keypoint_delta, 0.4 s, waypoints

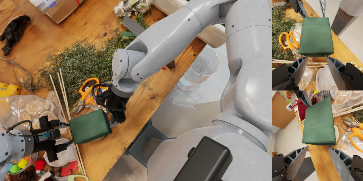R -92 649 50, -34 77 -53, -31 44 84, 54. L -231 651 -2, 47 86 18, 35 1 -94, 49. Camera 765, 1 97 23, 100 -1 0

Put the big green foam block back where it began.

R502503503499502504502498497 L497503497497499503499501494
